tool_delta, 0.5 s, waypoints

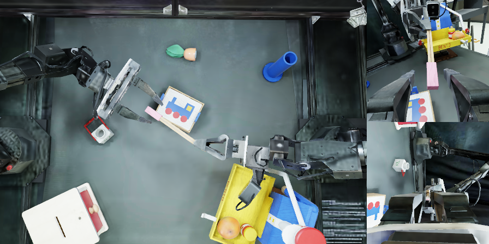R 58 611 18, -96 27 10, -27 -96 1, 5. L -48 642 96, 84 3 -55, -55 12 -83, 42. Camera 835, 4 99 11, 100 -4 0

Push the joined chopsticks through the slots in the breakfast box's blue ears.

R499503500499500501495 L498500502500500501499
